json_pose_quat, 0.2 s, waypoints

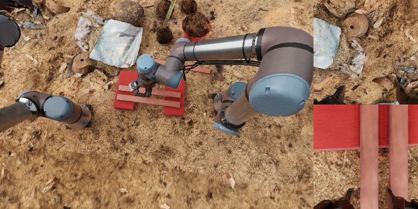R 104 5 53, 0 0 -100, -98 22 0, 58. L 368 493 412, 49 -2 -87, 3 100 0, 88. Camera -243 -12 978, 27 -2 -96, -9 -100 -1
{"right": {"position": [0.104, 0.005, 0.053], "rotation": [0.002, 0.626, -0.780, 0.000], "gripper": 0.058}, "left": {"position": [0.368, 0.493, 0.412], "rotation": [0.253, 0.014, 0.967, -0.005], "gripper": 0.088}}

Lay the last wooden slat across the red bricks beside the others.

{"right": {"position": [0.136, -0.035, 0.101], "rotation": [0.001, 0.622, -0.783, 0.001]}}
